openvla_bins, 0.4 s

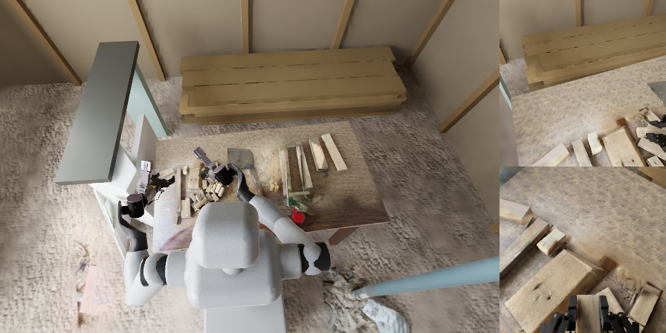R -241 21 1368, -50 -8 86, 70 -62 35, 24. L -405 50 1247, 17 -42 89, 98 18 -10, 71. Camera 1279, -1 -49 -87

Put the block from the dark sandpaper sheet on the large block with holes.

85 155 134 127 121 119 66 128 128 128 128 128 128 255
